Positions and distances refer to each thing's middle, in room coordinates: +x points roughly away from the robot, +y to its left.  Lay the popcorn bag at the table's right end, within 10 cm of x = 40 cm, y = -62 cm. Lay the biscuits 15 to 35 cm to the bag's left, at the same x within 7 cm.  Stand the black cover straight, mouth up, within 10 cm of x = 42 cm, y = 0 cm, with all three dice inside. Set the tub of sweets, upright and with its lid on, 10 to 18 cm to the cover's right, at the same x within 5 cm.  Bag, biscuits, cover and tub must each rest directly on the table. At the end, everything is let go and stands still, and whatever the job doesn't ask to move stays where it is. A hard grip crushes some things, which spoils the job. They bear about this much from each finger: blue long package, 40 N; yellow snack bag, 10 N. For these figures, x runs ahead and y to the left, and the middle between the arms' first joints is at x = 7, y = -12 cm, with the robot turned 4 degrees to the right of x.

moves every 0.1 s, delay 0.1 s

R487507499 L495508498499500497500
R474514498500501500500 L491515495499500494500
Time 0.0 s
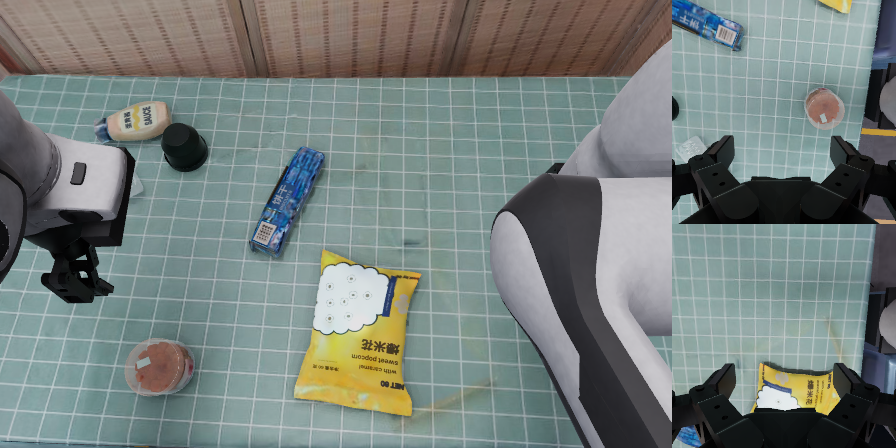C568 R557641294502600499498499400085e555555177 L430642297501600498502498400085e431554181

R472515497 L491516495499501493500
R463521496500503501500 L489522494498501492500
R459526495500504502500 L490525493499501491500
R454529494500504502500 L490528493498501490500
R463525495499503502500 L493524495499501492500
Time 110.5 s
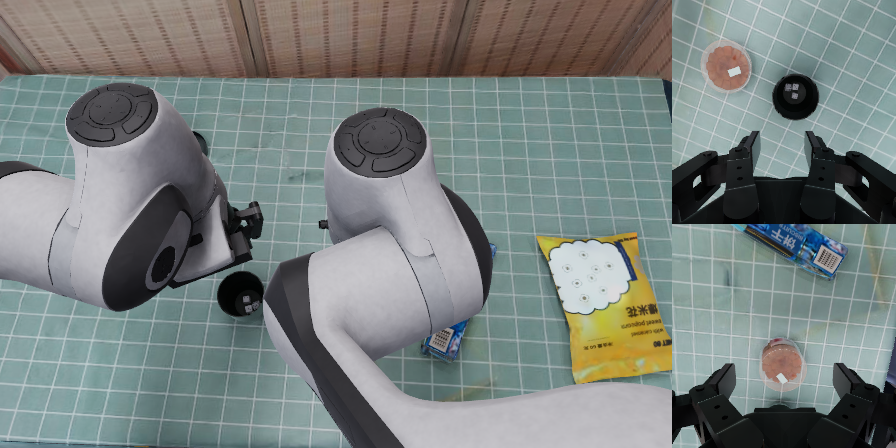C568 R507665298500600500505500400085e552548203 L459663305504600501406504465046e424548204

L485498494499500504533
L485500494499500505522
L485500494499500505510
L488499495500500504500
L492498496
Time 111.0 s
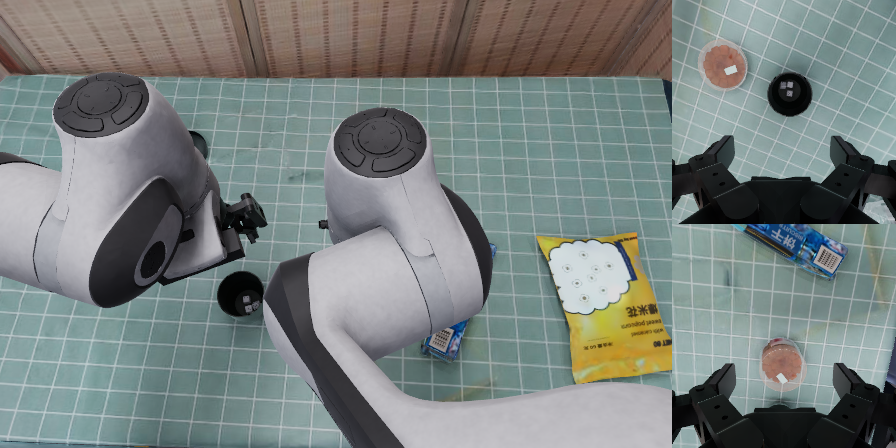C568 R507665298500600500505500400085e552548203 L456662305501600500406501465085e424548202

L497497497
L500497497
L501497497
L501498497
L500499497
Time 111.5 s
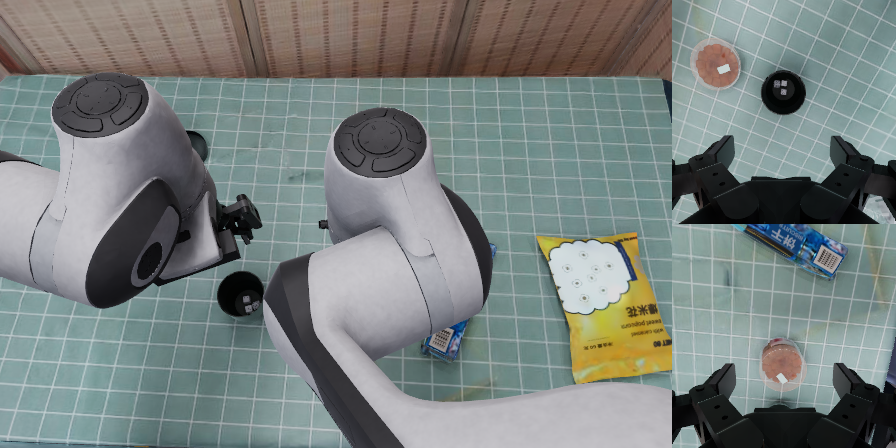C568 R507665298500600500505500400085e552548203 L455661305500600500406500466085e424548201

hold
hold
hold
hold
hold
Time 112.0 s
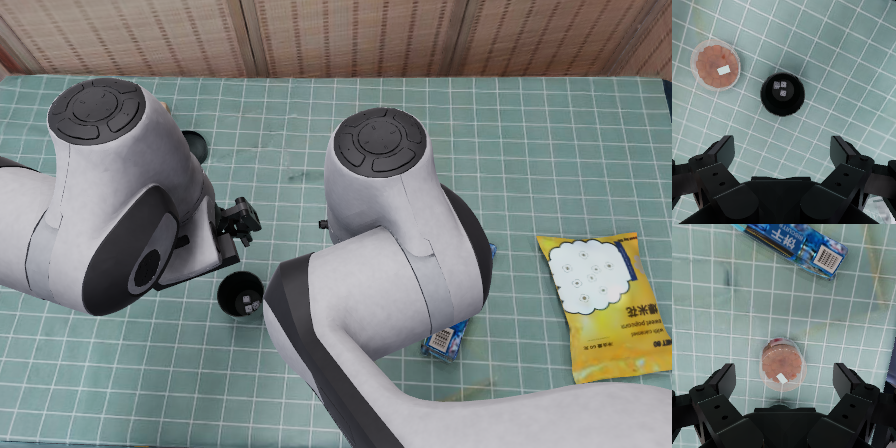C568 R507665298500600500505500400085e552548203 L455661304500600501406500465085e423549200

hold
hold
hold
hold
hold
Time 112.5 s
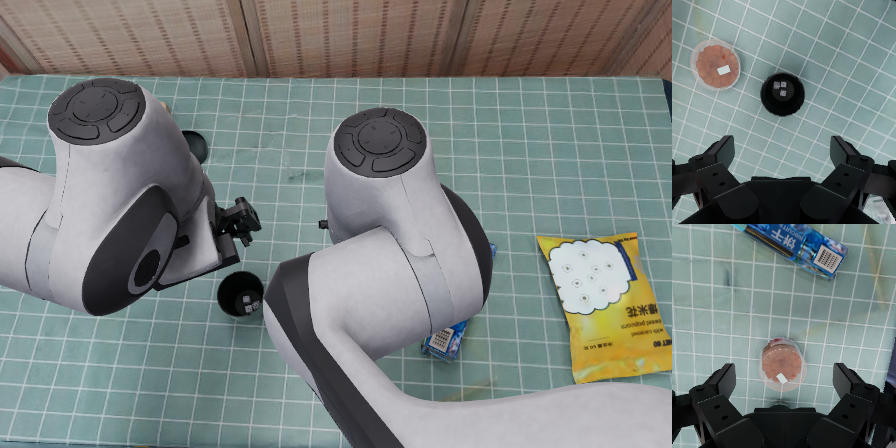C568 R507665298500600500505500400085e552548203 L455661304500600501406500465085e423549200

hold
hold
hold
hold
hold
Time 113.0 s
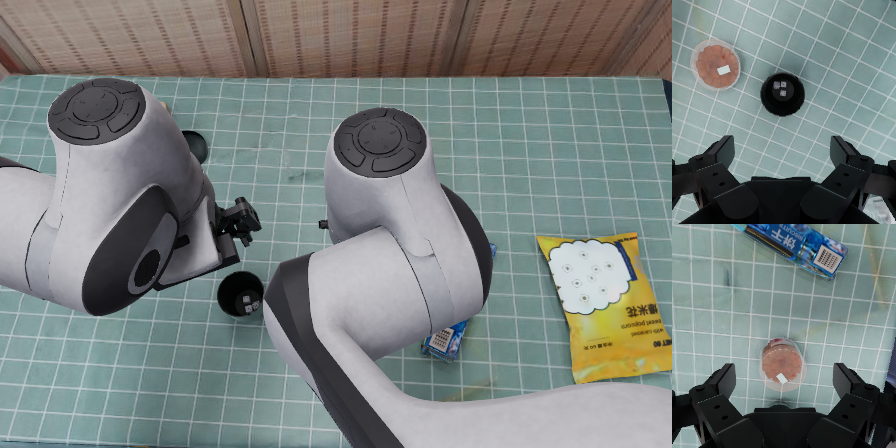C568 R507665298500600500505500400085e552548203 L455661304500600501406500465085e423549200

done
